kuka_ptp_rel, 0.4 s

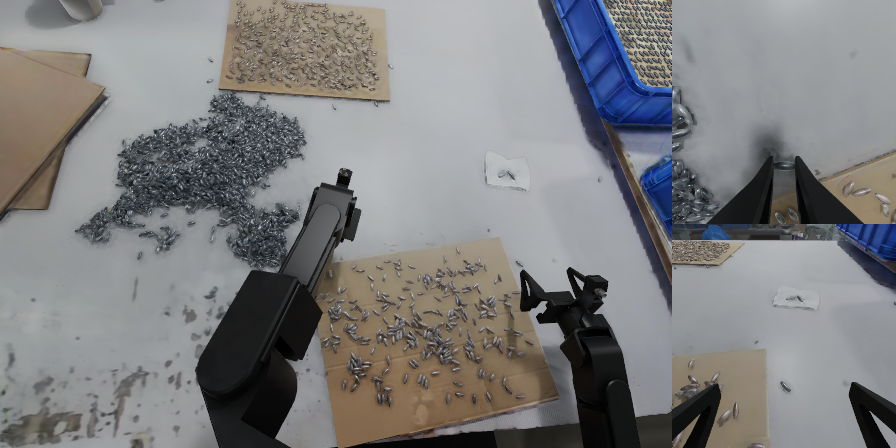R joints 4 5 -2 -106 -5 0 33, 444 -234 92, 94 0 -35, 0 -100 1, 99. L joints 57 -23 -67 53 64 7 -74, 576 193 41, 8 -7 -99, -33 -94 3, 17. Camera 259 284 820, 39 -12 -91, -8 -99 10

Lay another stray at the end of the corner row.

L: PTP_REL {A1 0.84, A2 -2.83, A3 -3.76, A4 3.72, A5 0.03, A6 -13.42, A7 0.87}
L: GRIP(2.5)
